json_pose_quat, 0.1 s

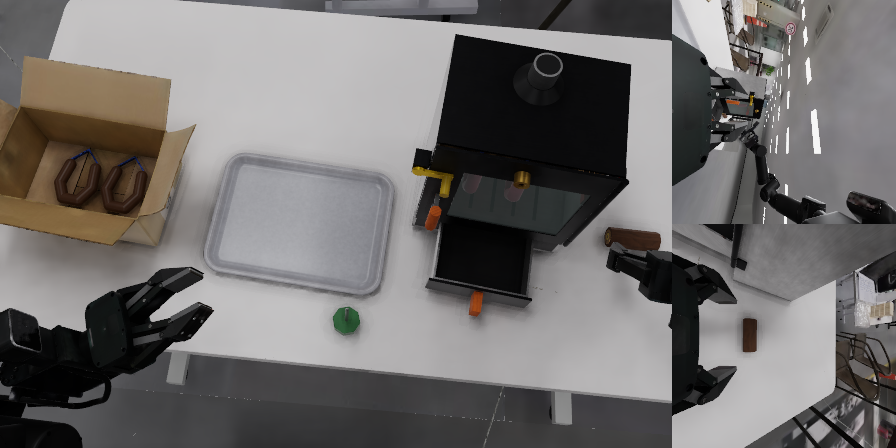R 509 -350 63, 60 3 -80, 5 -100 0, 91. L 316 209 205, 51 -79 35, -86 -49 14, 37. Camera 153 21 894, 37 6 -93, 17 -99 0
{"right": {"position": [0.509, -0.350, 0.063], "rotation": [0.007, -0.949, -0.024, -0.314], "gripper": 0.091}, "left": {"position": [0.316, 0.209, 0.205], "rotation": [0.445, 0.519, -0.236, 0.691], "gripper": 0.037}}

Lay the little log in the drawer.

{"right": {"position": [0.513, -0.351, 0.060], "rotation": [0.007, -0.950, -0.024, -0.311], "gripper": 0.092}, "left": {"position": [0.316, 0.209, 0.204]}}
